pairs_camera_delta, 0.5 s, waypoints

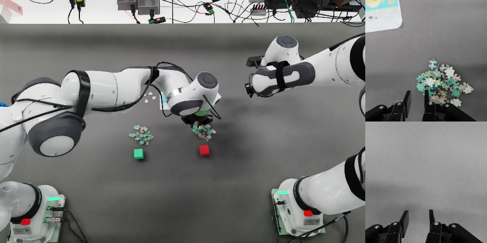R 342 -129 1087, -2 39 92, 99 -14 8, 35. L 57 18 1050, -7 43 90, 100 6 4, 25. Camera 1024, 2 -40 -92

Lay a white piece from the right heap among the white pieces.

R: position x=+0 y=+0 z=+0 grip=+1 | L: position x=+65 y=+47 z=+5 rotation rx=+0.7 ry=-1.0 rz=+0.8 grip=-1
